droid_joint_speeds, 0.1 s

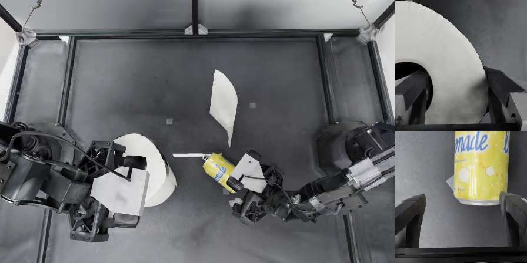R joints 30 0 34 -34 48 88, -102 -112 99, 24 39 -89, 81 -58 -4, 69. L joints -24 -11 3 6 79 -17, -130 119 293, -4 -34 -94, -99 11 0, 46. Camera -158 -6 799, 28 0 -96, 0 -100 0

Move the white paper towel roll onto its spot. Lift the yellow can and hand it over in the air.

[-0.07, -0.06, 0.04, 0.10, 0.04, -0.06, 0.00, 0.00, 0.00, 0.00, 0.00, 0.00, 0.01, 0.99]
